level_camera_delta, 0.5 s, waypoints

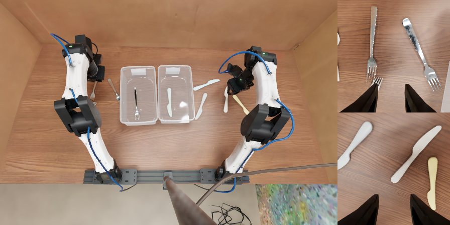R 345 752 367, -7 100 -3, 91 8 40, 38. L -319 765 423, -9 99 9, 100 9 1, 31. Camera 899, 4 95 32, 100 -4 0

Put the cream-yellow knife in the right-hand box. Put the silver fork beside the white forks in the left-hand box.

R583529490502485494501 L448533514502508492501
